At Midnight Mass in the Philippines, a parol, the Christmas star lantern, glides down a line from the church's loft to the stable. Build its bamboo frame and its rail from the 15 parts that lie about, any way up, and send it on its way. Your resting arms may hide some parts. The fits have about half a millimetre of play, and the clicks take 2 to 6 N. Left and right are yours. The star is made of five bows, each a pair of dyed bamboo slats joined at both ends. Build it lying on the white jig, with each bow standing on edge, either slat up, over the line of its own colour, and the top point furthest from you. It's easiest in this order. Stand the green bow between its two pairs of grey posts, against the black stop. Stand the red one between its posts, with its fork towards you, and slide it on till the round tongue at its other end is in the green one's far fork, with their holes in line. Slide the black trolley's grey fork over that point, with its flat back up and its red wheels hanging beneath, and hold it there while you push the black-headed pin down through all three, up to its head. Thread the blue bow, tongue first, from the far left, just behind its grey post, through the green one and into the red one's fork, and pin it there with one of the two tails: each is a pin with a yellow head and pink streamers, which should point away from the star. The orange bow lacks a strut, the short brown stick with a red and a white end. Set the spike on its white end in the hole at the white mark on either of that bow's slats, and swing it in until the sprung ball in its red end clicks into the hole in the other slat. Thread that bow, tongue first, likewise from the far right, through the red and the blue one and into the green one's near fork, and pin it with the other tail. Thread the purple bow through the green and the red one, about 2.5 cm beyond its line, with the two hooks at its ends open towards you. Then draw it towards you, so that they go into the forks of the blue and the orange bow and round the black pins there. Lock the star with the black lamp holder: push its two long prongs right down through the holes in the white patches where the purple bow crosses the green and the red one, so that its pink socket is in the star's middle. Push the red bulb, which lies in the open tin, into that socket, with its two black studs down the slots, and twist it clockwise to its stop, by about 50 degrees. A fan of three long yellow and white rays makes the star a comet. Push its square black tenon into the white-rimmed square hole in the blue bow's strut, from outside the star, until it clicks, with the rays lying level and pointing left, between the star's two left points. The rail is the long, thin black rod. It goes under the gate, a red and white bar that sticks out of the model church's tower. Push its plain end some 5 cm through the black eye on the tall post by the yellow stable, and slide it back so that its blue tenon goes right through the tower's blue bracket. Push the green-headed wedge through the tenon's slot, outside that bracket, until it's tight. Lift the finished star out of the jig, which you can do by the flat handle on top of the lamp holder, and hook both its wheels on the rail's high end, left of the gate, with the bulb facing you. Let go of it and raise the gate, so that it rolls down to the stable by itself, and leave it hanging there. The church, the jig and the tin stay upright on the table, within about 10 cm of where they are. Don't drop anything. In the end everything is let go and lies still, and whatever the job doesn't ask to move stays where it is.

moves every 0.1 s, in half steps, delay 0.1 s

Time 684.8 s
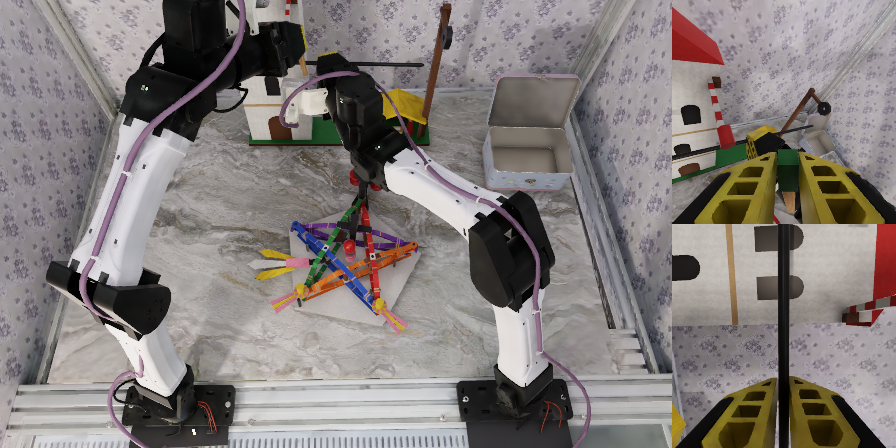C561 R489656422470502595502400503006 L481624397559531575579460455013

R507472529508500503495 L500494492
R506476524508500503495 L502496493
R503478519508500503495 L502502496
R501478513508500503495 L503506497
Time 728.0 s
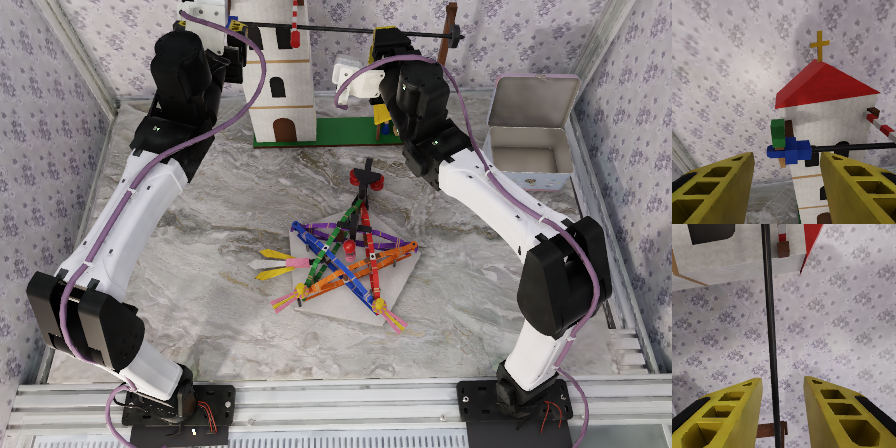C561 R513643416474499597517401503030 L448631411501508600598518498048

R583604478437510520500 L542548481470518547500
R579604465437510523500 L545536475473524547500
R575602455438510524500 L545532472474526546500
R575600445439510526500 L547536468473530547500
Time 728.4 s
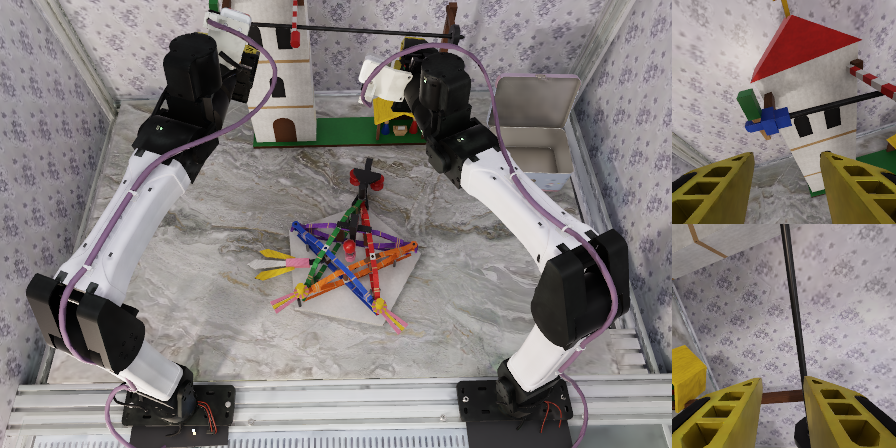C561 R526651414480518596528407523030 L452639407505524597592536486048

R573600441438512527500 L548538464471532545500
R571600435438514527500 L551542464473534544500
R567598431438516527500 L552548465471536543500
R566598423439518529500 L556560470470538541500
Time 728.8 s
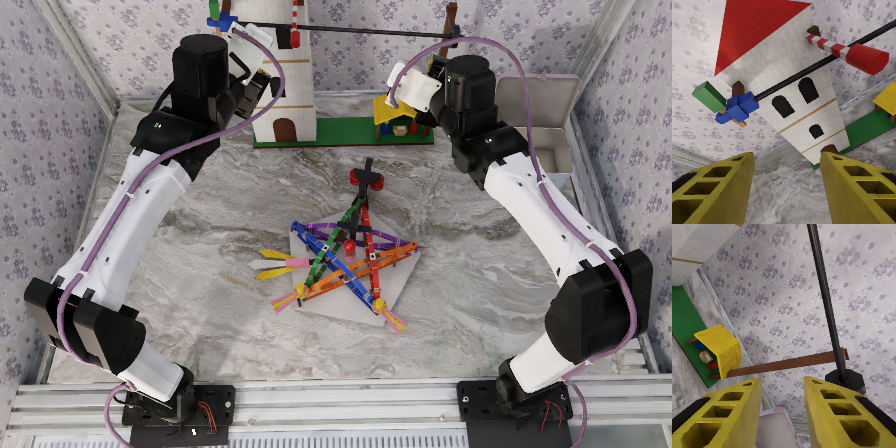C561 R537658409483535592541418539030 L457644401511538592581549469048

R566598418439520529500 L562566476469540540500
R563596412439522529500 L570582485467542535500
R560592409441524530500 L574594489466542534500
R541578424452518522500 L558574493473534527500
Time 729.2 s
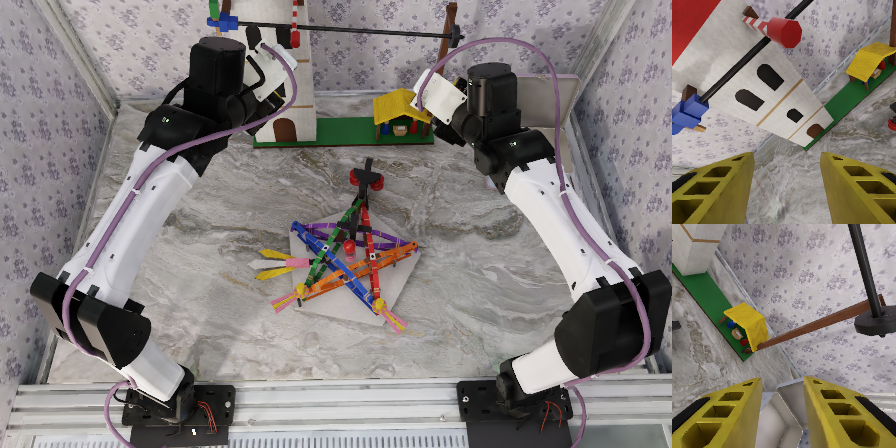C561 R546666401486551585556433549030 L465652398518554582567555450048

R539578421452518522500 L558570490475534523500
R540578417452520522500 L561566487476536522500
R537570425457518518500 L556554490481532518500
R539568418455522519500 L562566484477534519500
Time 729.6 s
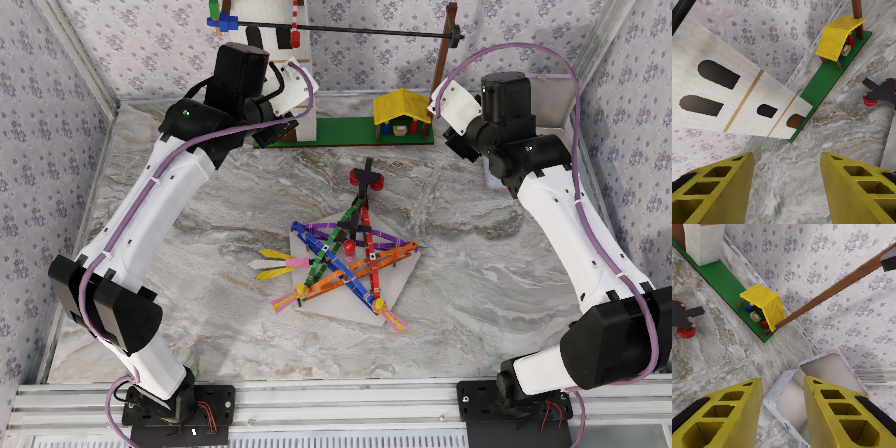C561 R551671394488561578566446552030 L471661396523565573554554436048

R538568411452522522500 L563574480474536519500
R533564418457520518500 L556560484478532515500
R535566408455522519500 L558568477474536516500
R534568401452524522500 L559572470472538517500
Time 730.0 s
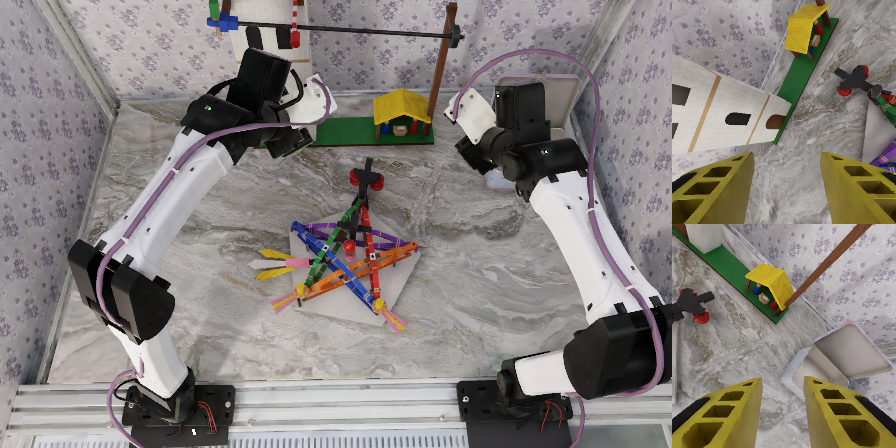C561 R556674387489569572575458551030 L477670393526574562543549424048

R529564411457520518500 L552558474478534515500
R529562405455524519500 L555568466474536516500
R526564398452526522500 L554574461471538516500
R522562406457522518500 L547560468475534512500
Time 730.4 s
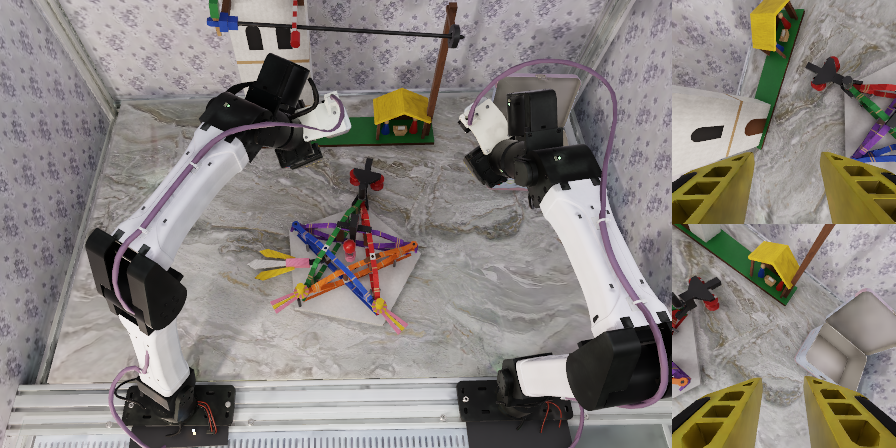C561 R560677379490576564583471547030 L483677390528581551529543415048

R524560399454526521500 L548570458471536513500
R523560392452528522500 L550572451468540516500
R518556405457524518500 L544558459475534512500
R519556396454526518500 L546568450470538511500
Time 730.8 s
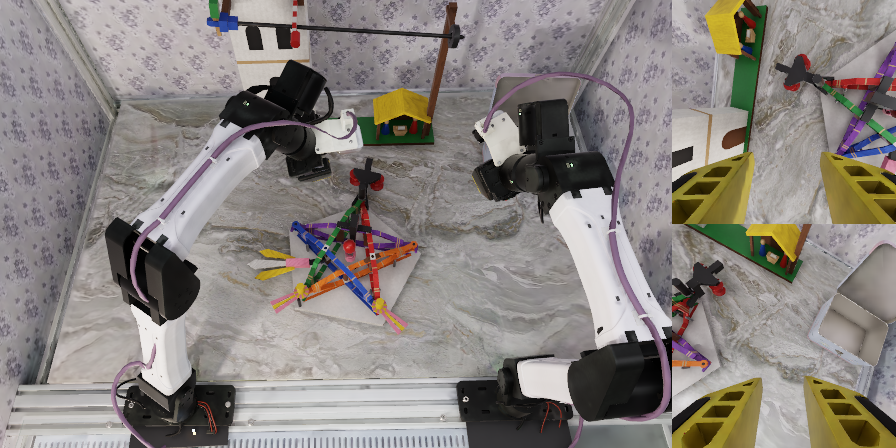C561 R564680371491582556590483540030 L489685385529588537515534407048

R516556387451528521500 L544574441465540513500
R516552399457524518500 L537562452471534510500
R508546417464516514500 L538564446470534511500
R501540436470510509500 L533558445470534511500
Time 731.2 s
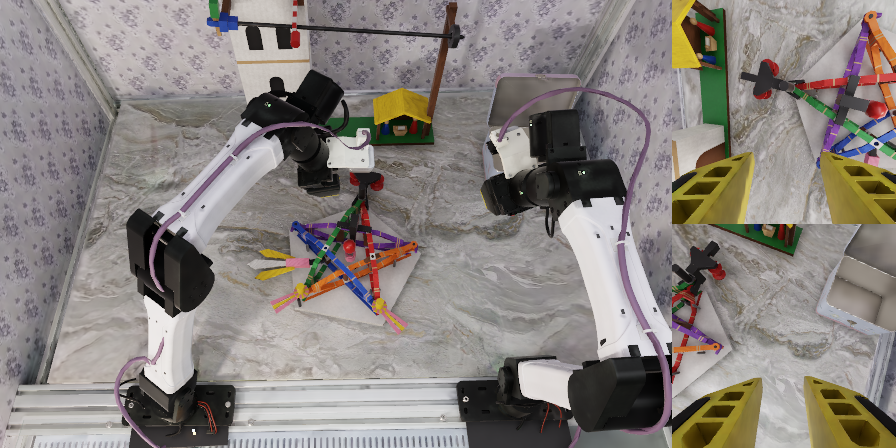C561 R566682363490586549594493532030 L492692380529593524503524403048

R499538446473506506500 L533554445470534509500
R501536450476506506500 L527548453474528507500
R499536452476504506500 L520544454476524506500
R500530456479504503500 L520538457477522505500
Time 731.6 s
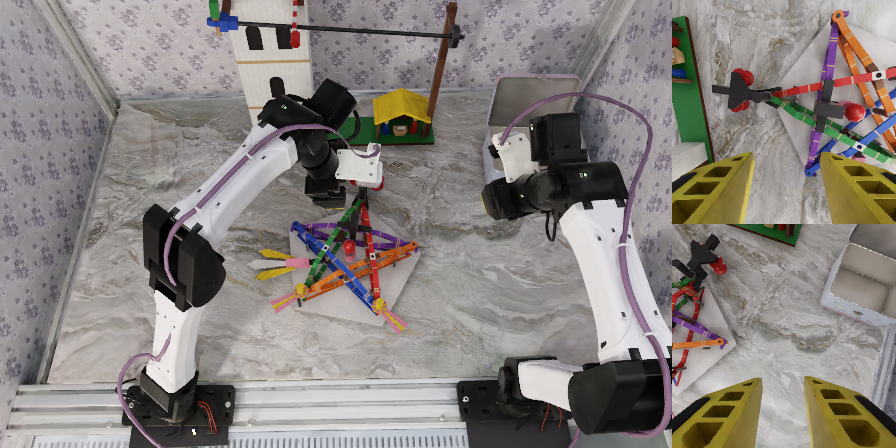C561 R565685361489589545595496531030 L496696375528595514493516402048

R501520466486502502500 L520536460477522505500
R501510477490500501500 L521538461477522505500
R502504487 L519536461479520506500
R502502496 L516536461479520506500
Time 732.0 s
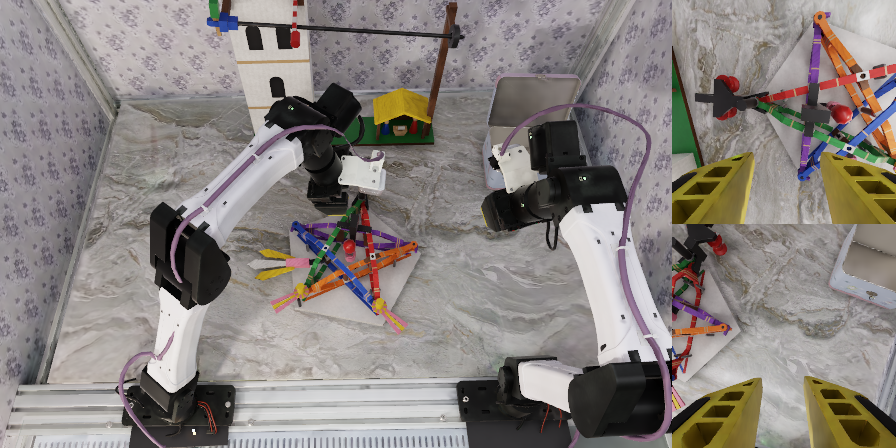C561 R566687356488591539595499530030 L497698373528596508487511401048

L516534461480518505500
R498498504 L517534463480518505500
R500498506 L514532468481516503500
R500498506 L512530472483514505500
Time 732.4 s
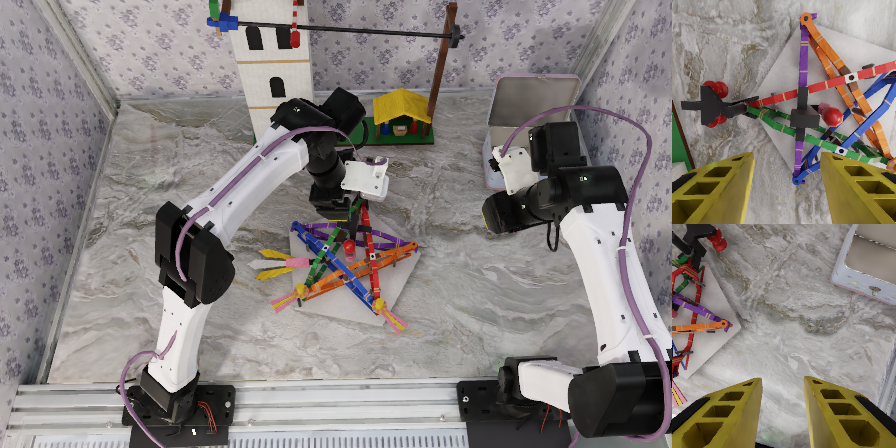C561 R566687356488592539596500530030 L498700370527596503483508402048

R500498506 L510526475484512504500
R500498506 L509522478486512502500
R500498506 L508522476486512502500
R500498506 L509522478486512502500
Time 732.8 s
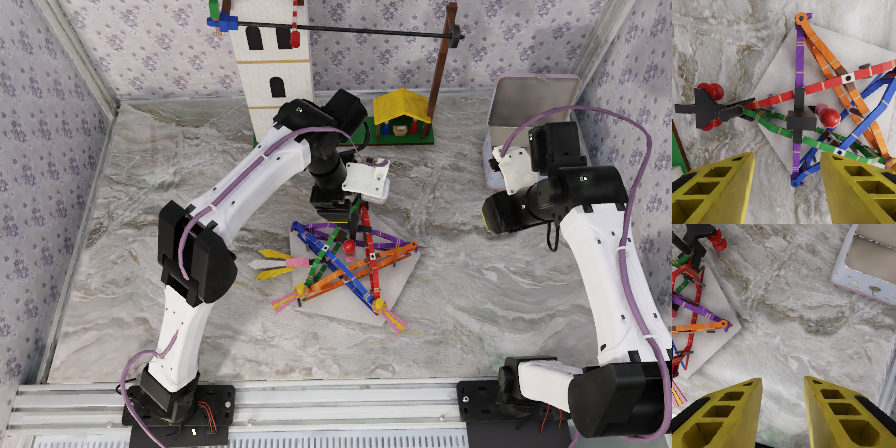C561 R566687356488592539596500530030 L499701370527596502482507402048

R500498506 L508520479489508502500
R500498506 L505514485491506502500
R500498506 L502504490
R500498503
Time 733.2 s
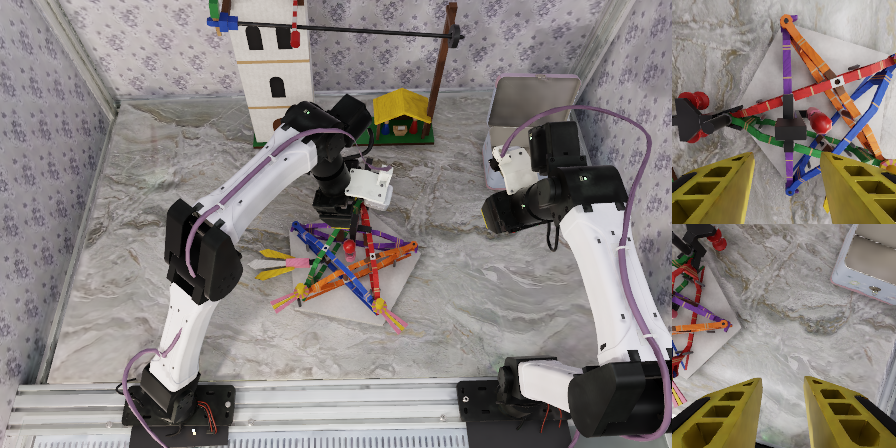C561 R566687356488592538596500530030 L500703367526597496478501402048

R500498503
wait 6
L505518506504498499500
L512530508
L515536508506496497500
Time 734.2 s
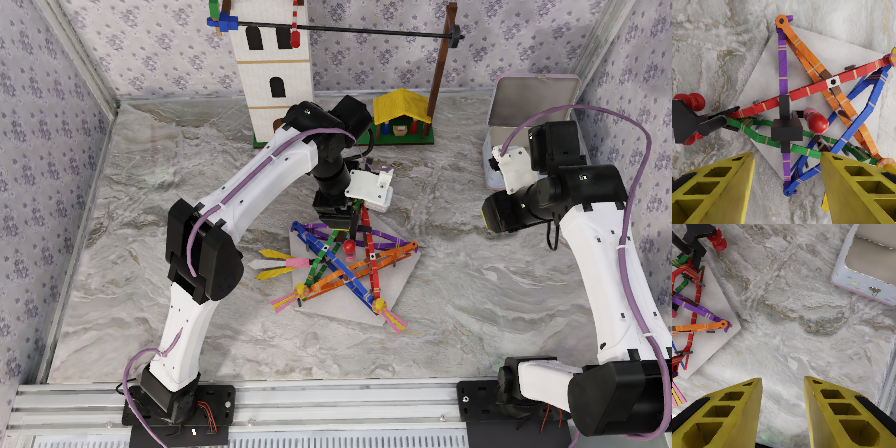C561 R566687356488592538595500530030 L499705366524597493478499403048

L519532509507498496500
L518528511507496496500
L516522512507496496500
L512518510507494496500
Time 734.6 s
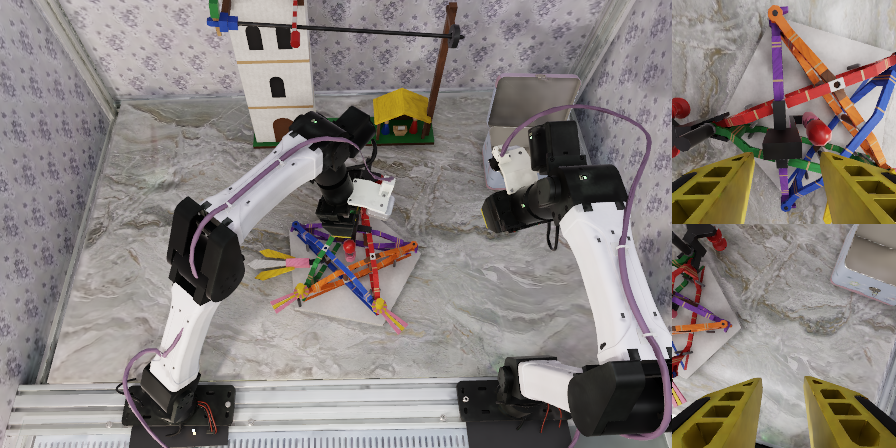C561 R566687356488592538595500530030 L501709366524597493476499403048

L510518507506496497500
L507518505504496499500
L507516505504496499500
L507520502
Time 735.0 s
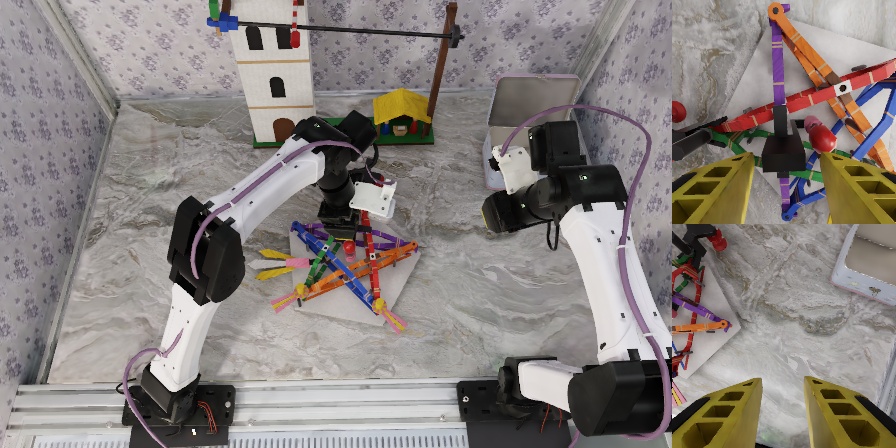C561 R566687356488592538595500530030 L501712366524597493476499403048

L506518503
L507512505504496499500
L507504507506496497500
L505502509506494497500
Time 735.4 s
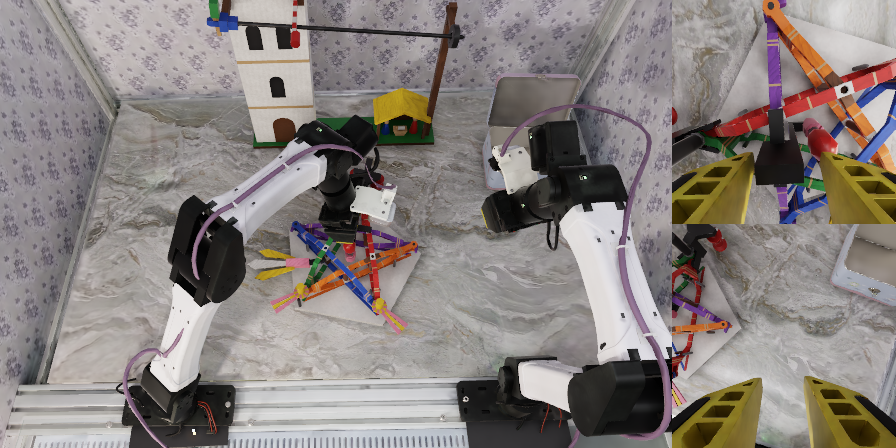C561 R566687356488591539595499530030 L502714365524597493476499403048

L504502507504494499500
L504502507504494499500
L503500506
L501500504
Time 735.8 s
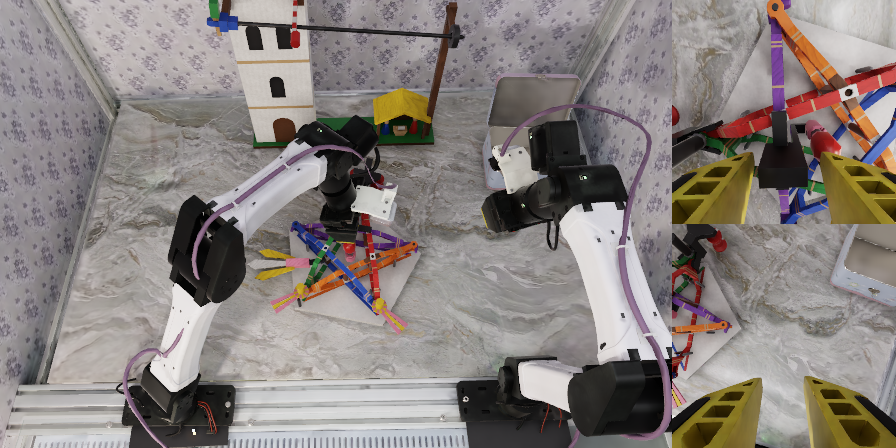C561 R566687356488591539595499530030 L502715366525597494478499403048

L500496503
L498494504
L497492503
L497492503
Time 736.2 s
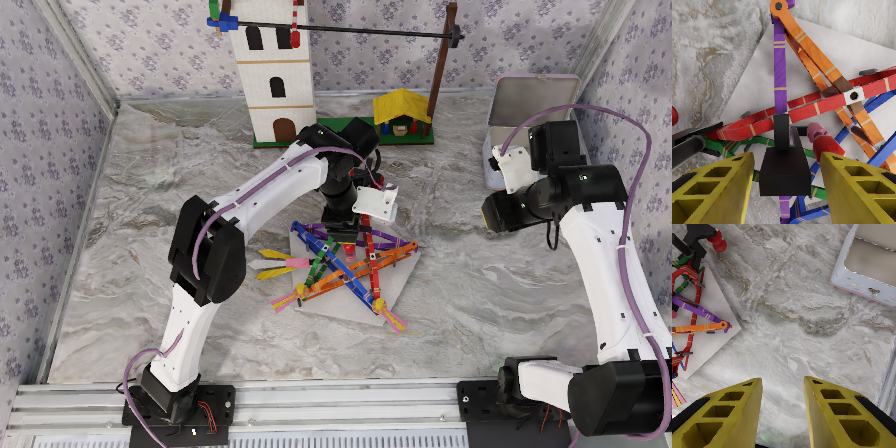C561 R566687356488591539595499530030 L502715366525597494479500402048

L497492500
L497492500
L499492499
L500492500
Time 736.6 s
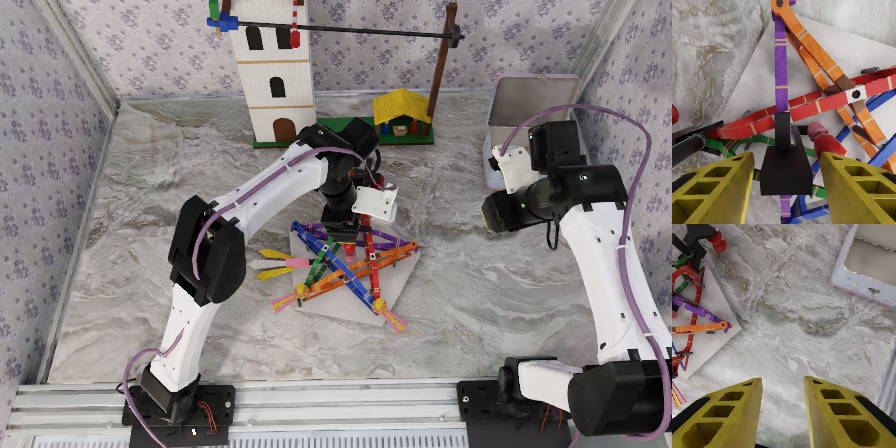C561 R566687356488591539595499530030 L502715366524597495479500402048

L500492500
L500494500
hold
hold
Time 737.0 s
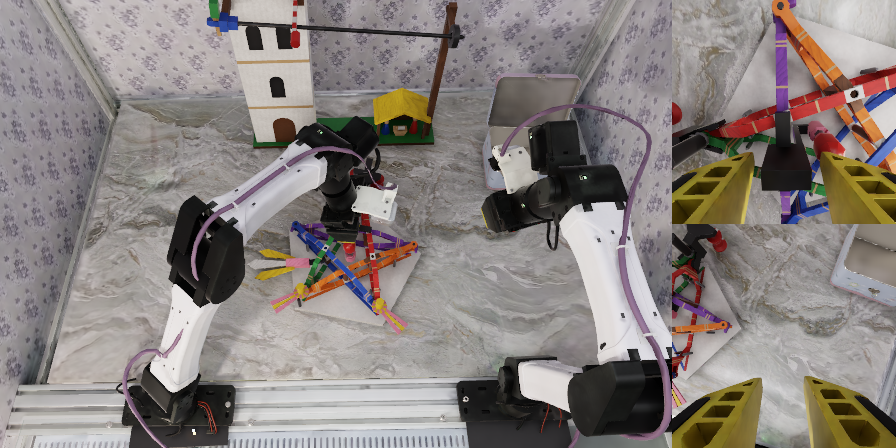C561 R566687356488591539595499530030 L502714366524597495479501402048

hold
L500498500500502500460
L500498500500502500460
L500498500501502499470
L501498501500502497471
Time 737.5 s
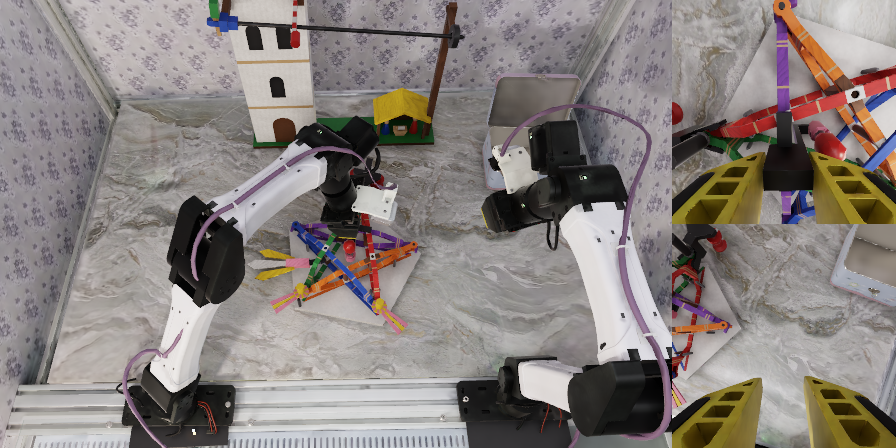C561 R566687356488591539595499530030 L502714366524597495479501402030

L501498501500500497471
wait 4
L499492499
L499484499
L500478497
L503470500
L501462501
L501456501
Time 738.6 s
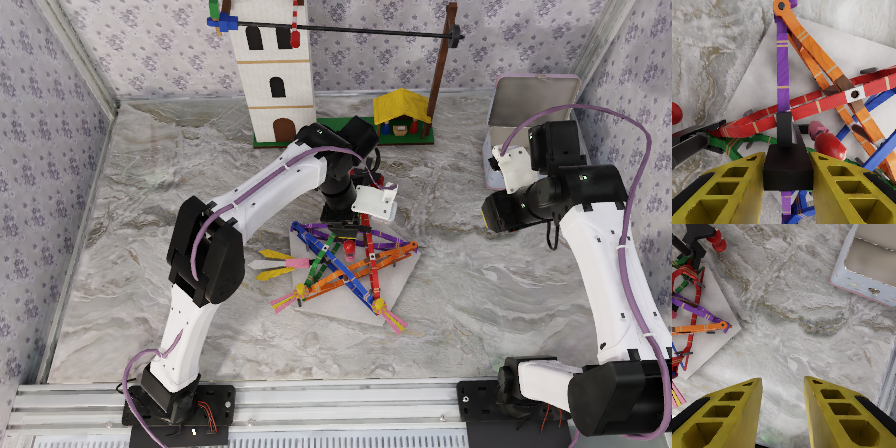C561 R566687356488591539595499530030 L502713366524597495479501402030

L503464503
L503474500
L503482500
L503484500
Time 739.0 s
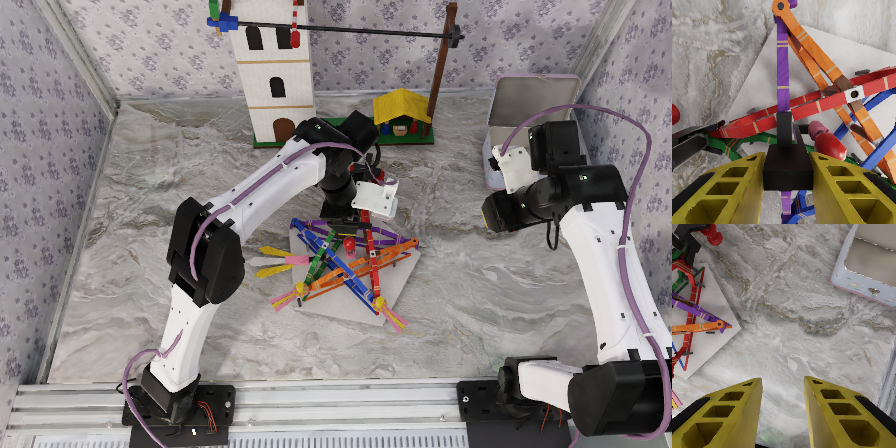C561 R566687356488591539595499530030 L502711366525597496479501402030

L501482501
L503482503
L503486503
L503494500
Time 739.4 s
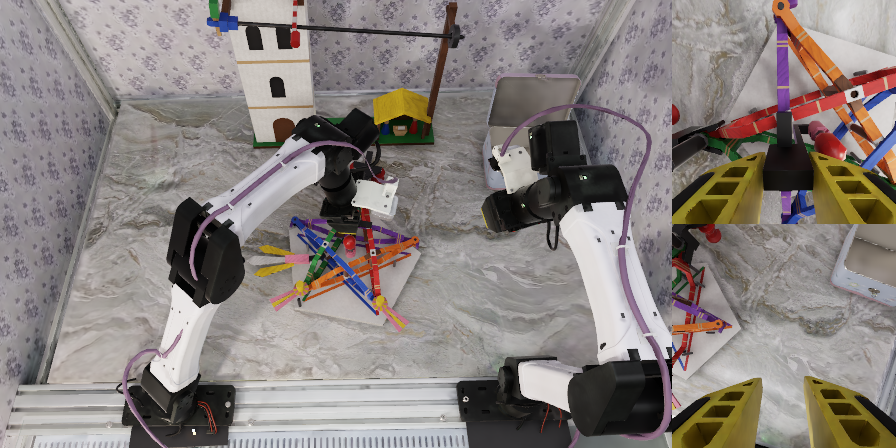C561 R566687356488591539595499530030 L503708367526597497479502402030

L500502497
L499504496
L500504497
L504504499
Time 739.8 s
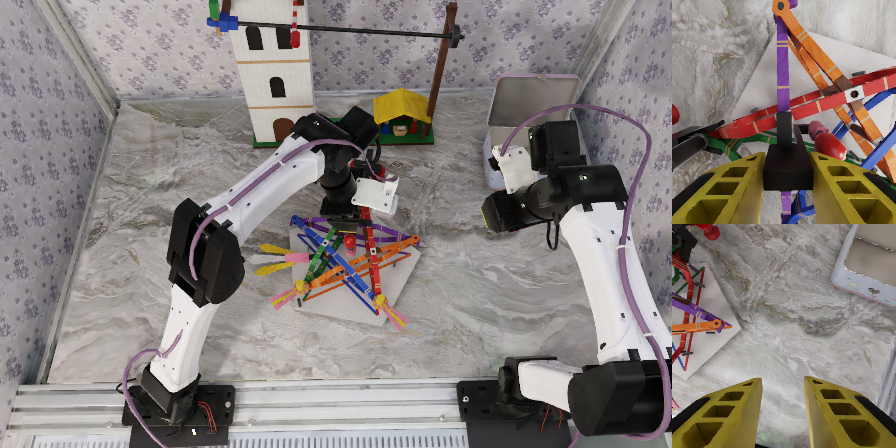C561 R566687356488591539595499530030 L502708366525597496479502402030

L503504500
L503504500
L501504501
L501504501
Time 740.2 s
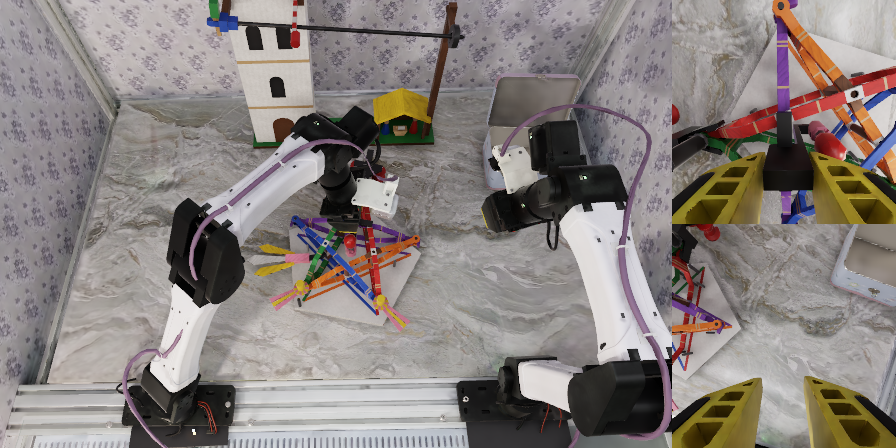C561 R566687356488591539595499530030 L503708366526597496479501402030

L501504501
L501504501
L501488501
L500472500501500501490
L499444496511500500490
L495430488520498501490
L489448485517496504490
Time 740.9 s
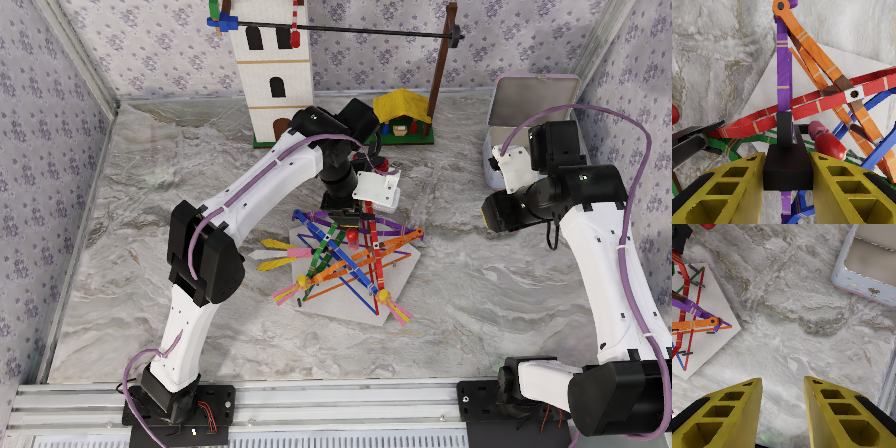C561 R566687356488591539595499530030 L503703367527596498479505402030

L484424480527498500490
L477406478536498497490
L475412482536496497490
L470412485543500493490
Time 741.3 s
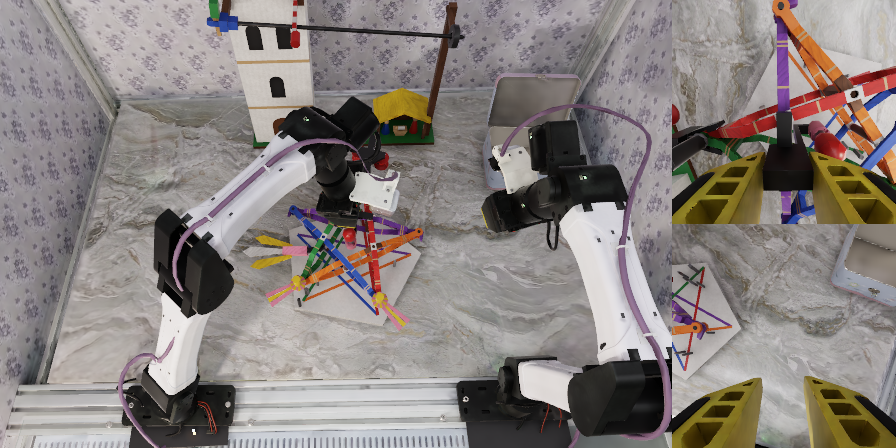C561 R566687356488591539595499530030 L501693362528596507476514404030

L465418489549504491490
L470438497543504493490
L473428503550508489490
L477420508557512485490
